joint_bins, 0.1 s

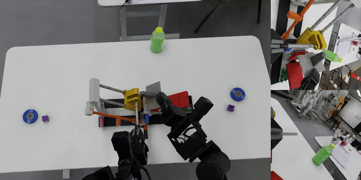R joints 12 -4 8 -123 -58 34 -23, 477 -87 207, 87 33 -35, -1 -72 -70, 6. L joints 12 16 -37 -137 51 38 62, 351 7 202, 80 -17 -57, -1 -96 27, 10. Camera 154 25 1107, 37 -2 -93, -6 -100 0

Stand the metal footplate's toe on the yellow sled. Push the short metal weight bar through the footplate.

127 128 129 129 127 129 127 0 128 128 128 128 128 128 128 0
